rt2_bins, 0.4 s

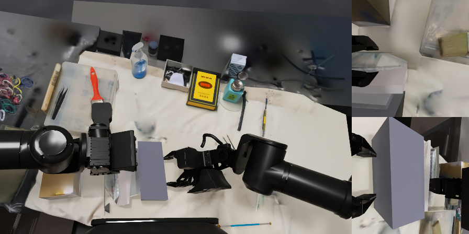R 262 -79 40, -4 71 -71, 100 5 -1, 69. L 278 94 65, -1 0 -100, 5 -100 0, 38. Camera 150 6 846, 33 -14 -93, -4 -99 13

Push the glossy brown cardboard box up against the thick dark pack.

0 128 128 128 128 128 128 90 127 134 179 124 123 116 160
